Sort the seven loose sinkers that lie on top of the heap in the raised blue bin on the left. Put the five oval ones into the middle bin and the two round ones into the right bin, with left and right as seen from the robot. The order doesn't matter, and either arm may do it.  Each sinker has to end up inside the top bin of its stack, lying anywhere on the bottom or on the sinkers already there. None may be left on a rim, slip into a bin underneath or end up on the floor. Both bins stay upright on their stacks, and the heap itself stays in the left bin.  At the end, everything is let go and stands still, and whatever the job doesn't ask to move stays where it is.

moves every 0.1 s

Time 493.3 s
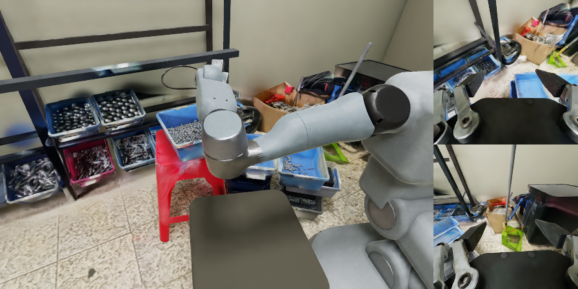C537 R702618495458528586590499544101e742627344 L510619495520558579597498477102e505578346

L495499494498502501500
L489497489497504503500
L473494477492509508500
L463494466486515512500
L457490466483518515500
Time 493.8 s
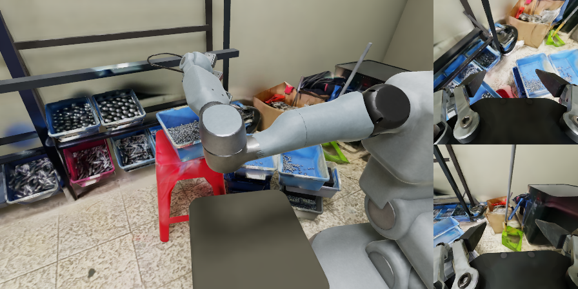C537 R702618495458528586590499544101e742627344 L502619485525570567592504461102e504576348

L458492466482520516500
L459494467481521517500
L460496466480521517500
L461496467481522517500
L460497465481522517500
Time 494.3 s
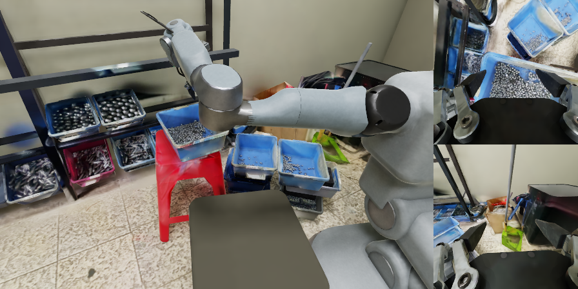C537 R702618495458528586590499544101e742627344 L486616469520593530567509427102e502560363

L449498452478523519500e518415523
L437494442478522521500e521422521
L447494453484513515500e517450511
L471498473492504507500
L490502489497502502500
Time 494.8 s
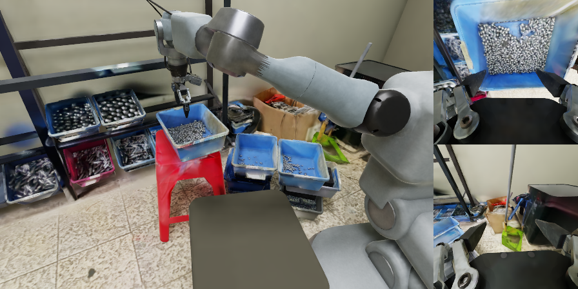C537 R702618495458528586590499544101e742627344 L466616451501600500541500409102e508534372

L497501496e502495500
Le502495500
hold
hold
hold
hold
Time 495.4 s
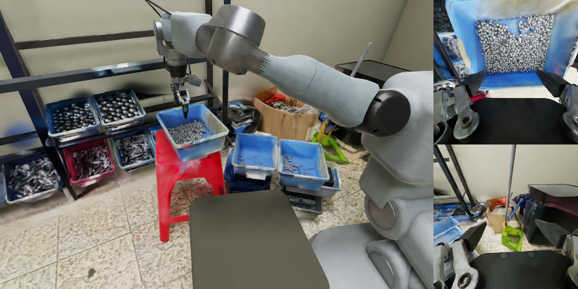C537 R702618495458528586590499544101e742627344 L466616450501600500541499409102e509533372

L505503500500498500485
L510507499500497500485
L520516497500493500460
L525522496500490500463e506486492
L528526496500489499460e509481496
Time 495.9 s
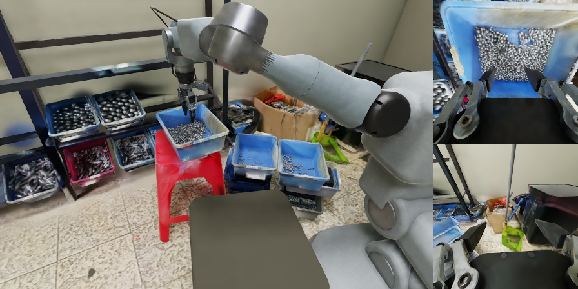C537 R702618495458528586590499544101e742627344 L474622450501600502552501415057e509531369

L524526491498487501460
L523530492498487500471
L524530496499489499485
L516525497499493499500e501498503
L510519498500496499500e502495505
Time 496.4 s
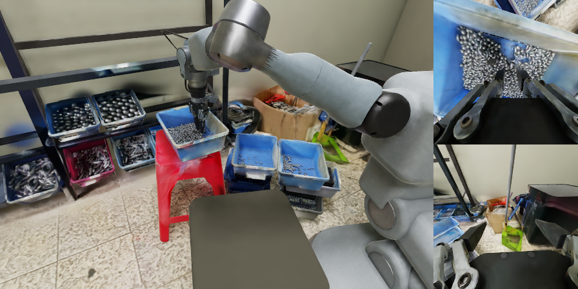C537 R702618495458528586590499544101e742627344 L483635449501600501568500426024e510530368

L502510497
L502505496
L501502499
hold
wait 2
L501504499
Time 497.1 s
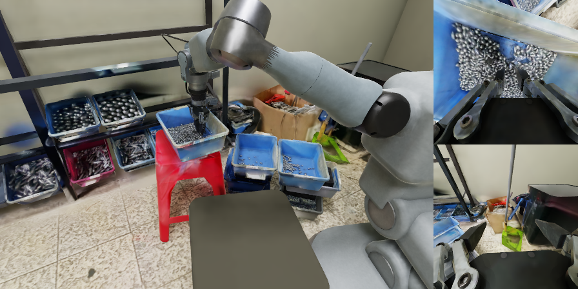C537 R702618495458528586590499544101e742627344 L483636448500600501569500427024e510529368

L500506499
L500508498
L500508498e501498505
L500506498e502496505
L500506498
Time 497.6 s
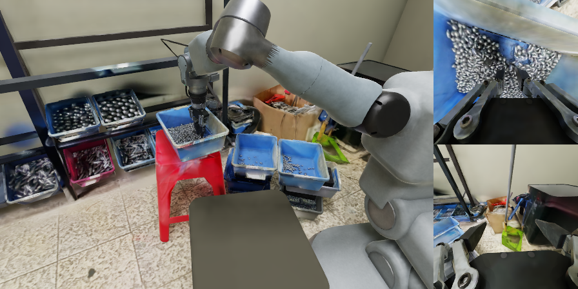C537 R702618495458528586590499544101e742627344 L483639448500600501569500428024e510529369

L501507499
L501506499
L501505499
L501504500
L501505500
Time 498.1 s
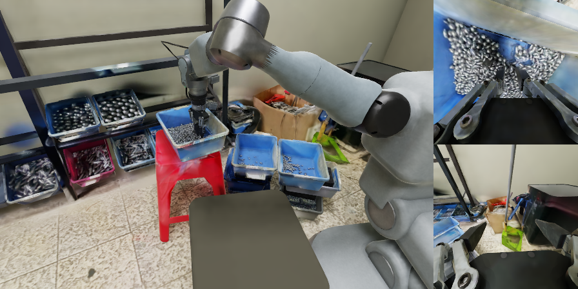C537 R702618495458528586590499544101e742627344 L483641448500600501569501427024e510529370

L500500500
L500500500
hold
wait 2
L501501497
L502500496
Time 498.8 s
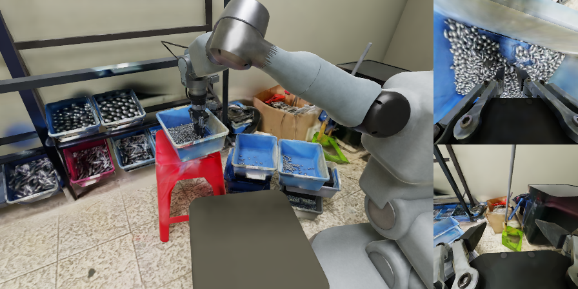C537 R702618495458528586590499544101e742627344 L483641448500600501569500427023e510529370

L502501496499501500477
L501501498499501500477
L500500499500500500486
L500500500500500500495
L500500500500500500495
L500500500500500500495
hold
L500491500
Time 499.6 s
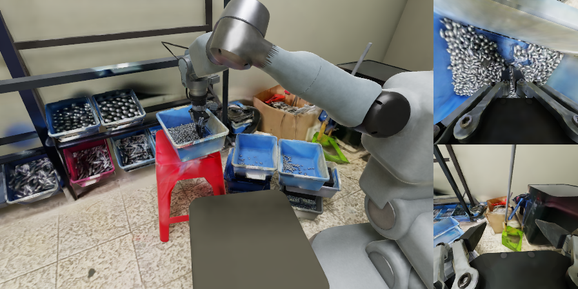C537 R702618495458528586590499544101e742627344 L483641447501600500568500427006e511528369

L500483500
L501463502
L503449503
L512448512
L523455517e522467509
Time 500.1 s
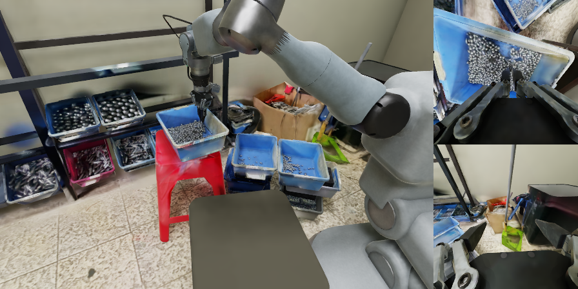C537 R702618495458528586590499544101e742627344 L487621450501600500569499427006e515520369

L541474525e522469519
L550491529500502502495
L556514528499504500495
L554525529499505500495
L548538525499505500495e510498540
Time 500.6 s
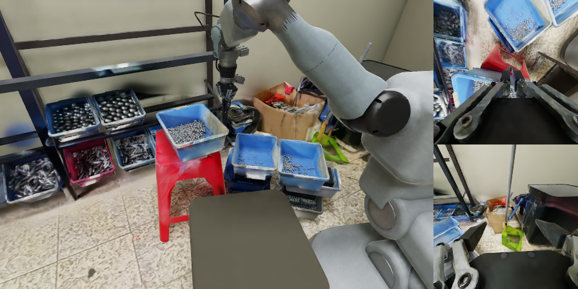C537 R702618495458528586590499544101e742627344 L509621464500600501567501425006e521513380

L544545522499506500495e511500543
L537552517498506500495
L536555516498505500495
L534556516499505500495e510515546
L534556516499505500495e514516548
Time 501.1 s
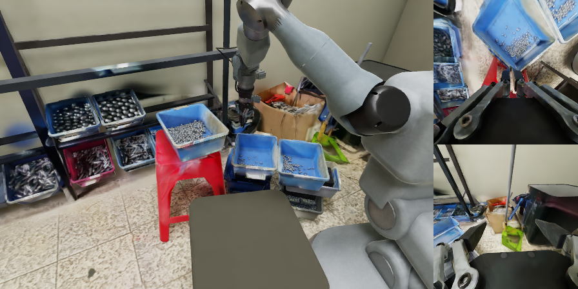C537 R702618495458528586590499544101e742627344 L530649476500600501559501419006e526519404

L529557514499505500495
L528558514499505500495
L525560513499504500495e515531545
L524561513500503500495e518534544
L516562509
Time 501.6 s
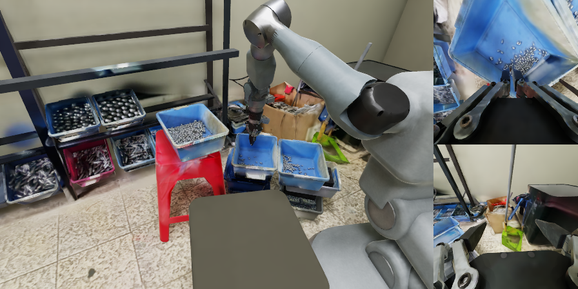C537 R702618495458528586590499544101e742627344 L543679483500600501554501416006e532534426

L513563507
L508553504
L504542503
L501525503500500500517
L500514502500500500517
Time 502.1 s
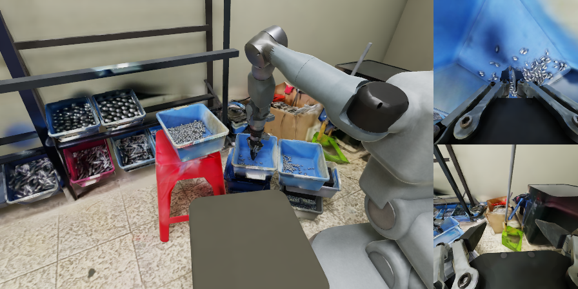C537 R702618495458528586590499544101e742627344 L546701484500600500553500415012e535550435

L500504503500500500514
L501501503500500500505e505499504
L501499502
hold
hold
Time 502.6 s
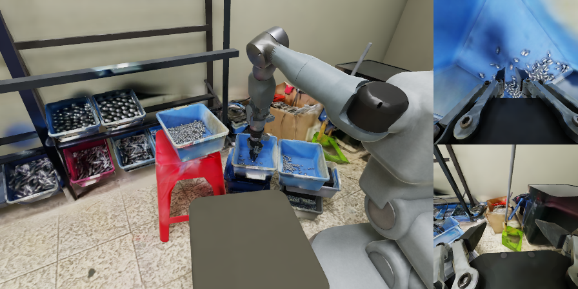C537 R702618495458528586590499544101e742627344 L546702485500600500553500415021e536549436

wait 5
L500492500
L500484500
L497465499
L493450497
L487439498501498500500
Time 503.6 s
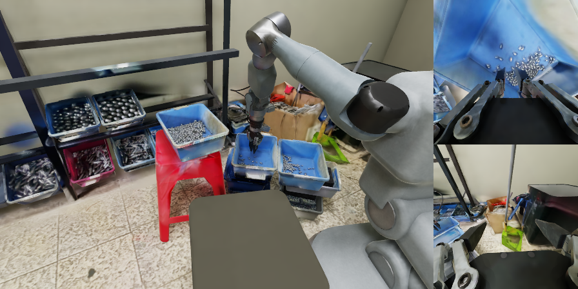C537 R702618495458528586590499544101e742627344 L544686485500600500554500416021e535538430

L482436496501496500500
L476438493500493500500e498456469
L472440493500492500500e501459470
L467441493500491501500
L466441493501490501500
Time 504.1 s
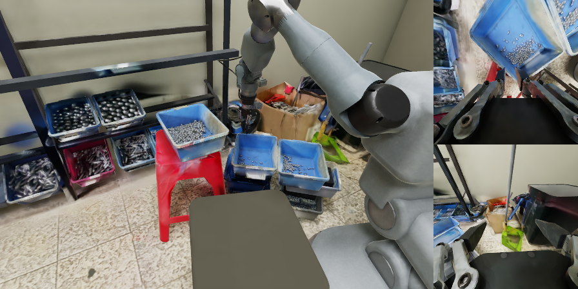C537 R702618495458528586590499544101e742627344 L531654481500600500564499424021e533519415

L464443492501490500500
L462444492501489500500e508472474
L458446492501489501500e512474480
L455446492500489502500
L450452491500489501500
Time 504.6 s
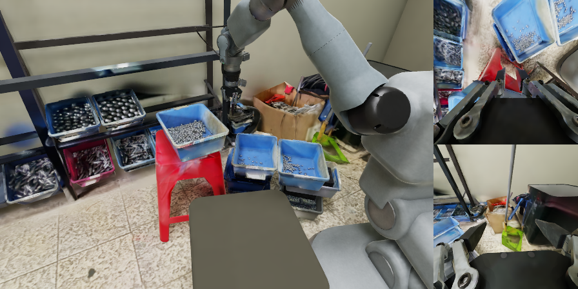C537 R702618495458528586590499544101e742627344 L512627476501600499578499437021e535507402

L445457490501490501500
L439470488501491501500
L435481487501492501500e492507499
L440503487501494501500e487515505
L447520488500496501500
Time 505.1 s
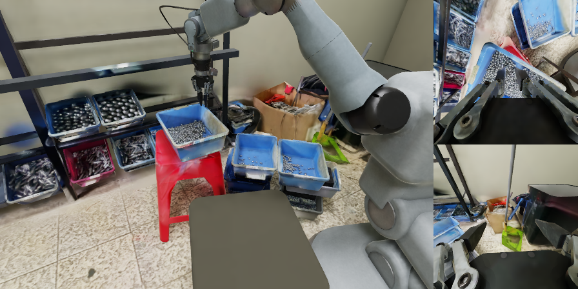C537 R702618495458528586590499544101e742627344 L483619469500600501585500447021e531510400

L468540491
L483550495
L496541498
L501527499
L502511502
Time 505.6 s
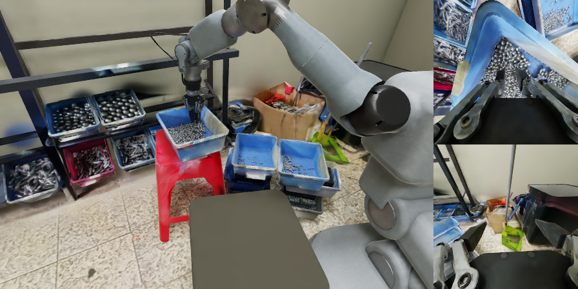C537 R702618495458528586590499544101e742627344 L476635467500600500585500448021e525519403

L501504501
hold
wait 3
L501505500
L502510501
L502511500
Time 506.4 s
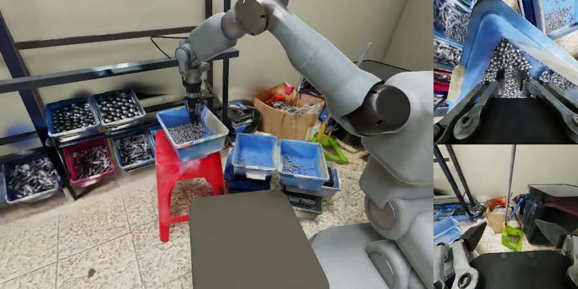C537 R702618495458528586590499544101e742627344 L477638468500600500585500448021e524520404

L502510499
L501506499
L501504499
L501503500500500500479
L501502500500500500479
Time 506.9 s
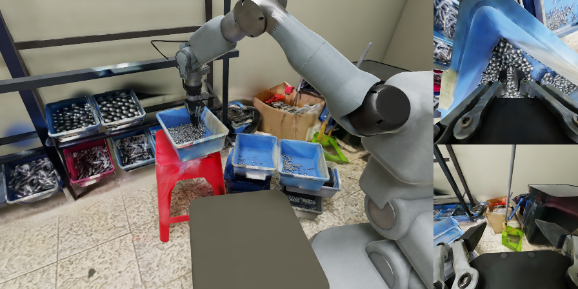C537 R702618495458528586590499544101e742627344 L477641468500600500585500448010e524521404

L501501500500500500487
L501501500500500500495
L501501499500500500495
L501501499500500500495
hold
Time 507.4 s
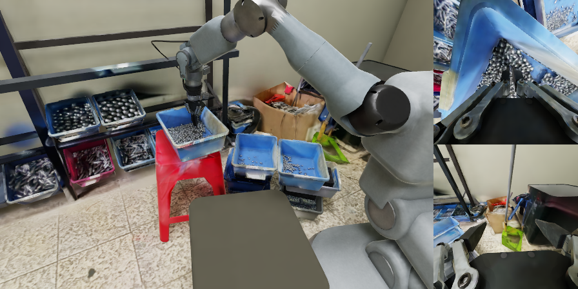C537 R702618495458528586590499544101e742627344 L477641468500600501585501448006e524521404

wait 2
L501492499
L501484499
L500463501
L501447502
L511446507
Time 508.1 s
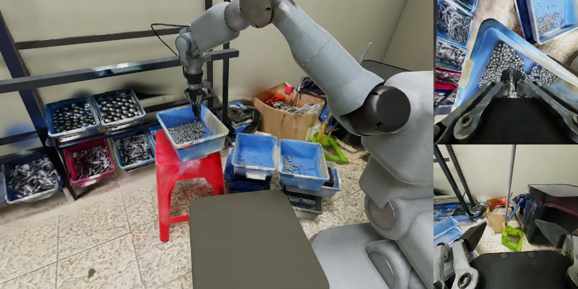C537 R702618495458528586590499544101e742627344 L479626468501600500585500448006e528514402

L522453508
L544475510500502500495
L558492513500504500495
L564514512499508499495
L561526512499510500495
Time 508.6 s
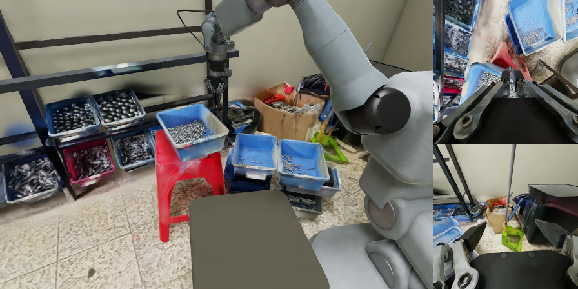C537 R702618495458528586590499544101e742627344 L502620474500600501582501442006e536505401

L555538509499511500495
L553545508499512499495
L548550507499512499495e509509527
L546551507499513499495e511512532
L541553506499513500495
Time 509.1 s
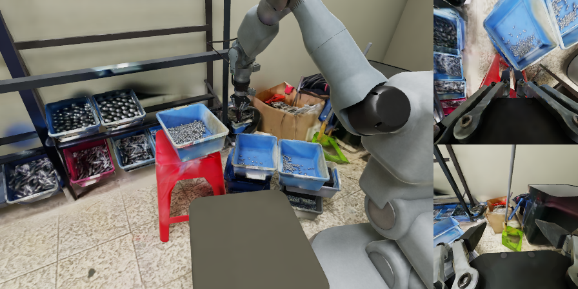C537 R702618495458528586590499544101e742627344 L526644480500600501568501426006e540509412

L540555506499512500495
L539557505499511500495
L537557505499510500495
L533559504499509499495
L530561505499508499495
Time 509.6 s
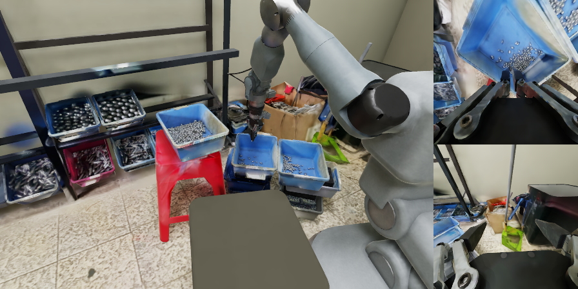C537 R702618495458528586590499544101e742627344 L544673483500600501553500415006e542524428

L521563505499505500495
L517564504e499551527
L510553503e496545518
L505543502
L500525504501500500517
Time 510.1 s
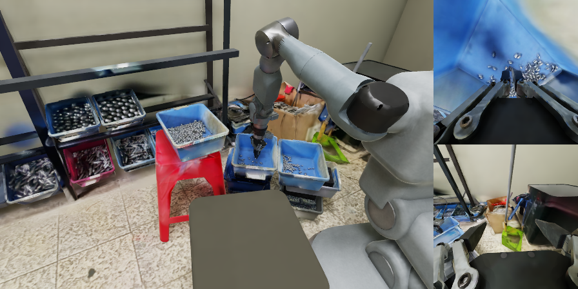C537 R702618495458528586590499544101e742627344 L550699483500600500551499414007e543544439

L500514503501500500517
L501505504500500500514
L500501503500500500505
L500499502
hold
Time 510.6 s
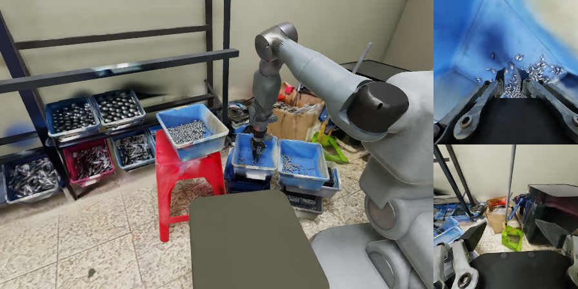C537 R702618495458528586590499544101e742627344 L550702484500600500551499414022e543546440

L500500502
L500499502
L500499502
L500499502
L500499502
L500499502
hold
L500491501
L500482501
L496460498
L492445493
L487435490
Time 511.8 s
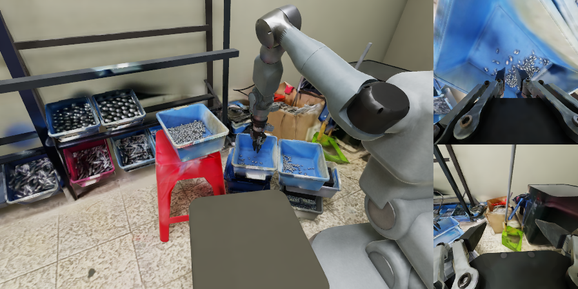C537 R702618495458528586590499544101e742627344 L548684483501600500551500414022e541533433

L484433485
L478435480
L475436478
L471439475500501501500e487463447
L470440475e488468445
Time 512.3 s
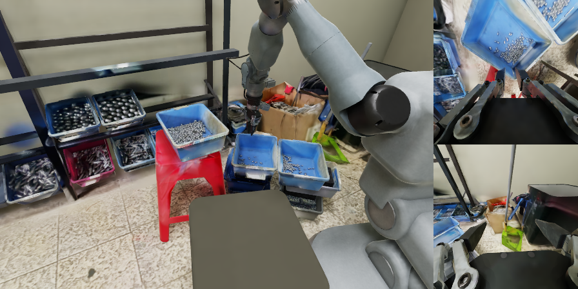C537 R702618495458528586590499544101e742627344 L536651473500600500550500413022e537511410

L469443472500500500496
L466444472
L462448469
L460450468501500500500
L456459463
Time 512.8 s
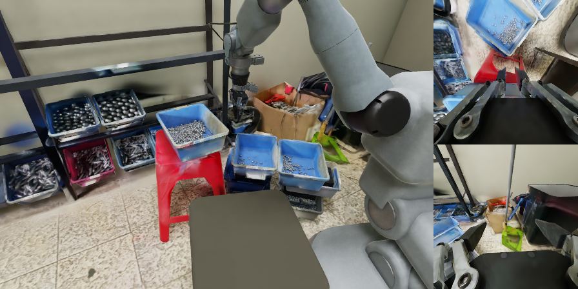C537 R702618495458528586590499544101e742627344 L518624457500600500548500412019e536500384

L451466461
L447479457500500500500e490504456
L445488456e487508460
L452504460
L457513465
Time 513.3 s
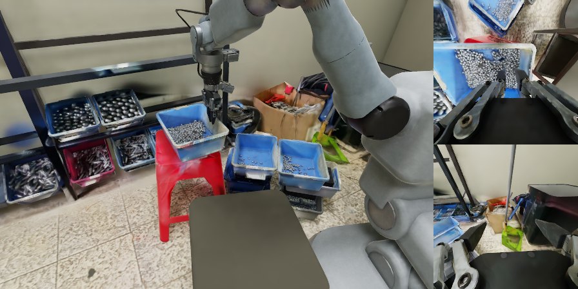C537 R702618495458528586590499544101e742627344 L493618436500600500547500412019e531502366

L472535476
L483551486
L496545491
L500531494
L500513499
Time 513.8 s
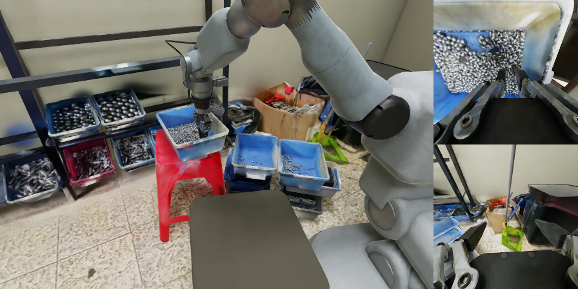C537 R702618495458528586590499544101e742627344 L487636431500600500548500412019e524509366

L500505498
hold
hold
L499504499
L498508499
L499511499
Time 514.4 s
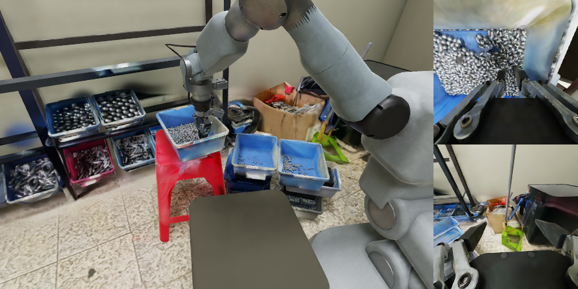C537 R702618495458528586590499544101e742627344 L487639431500600500548500412019e523510367

L500510499
L500506499
L500504500
L500502499500500500482
L500502499500500500482
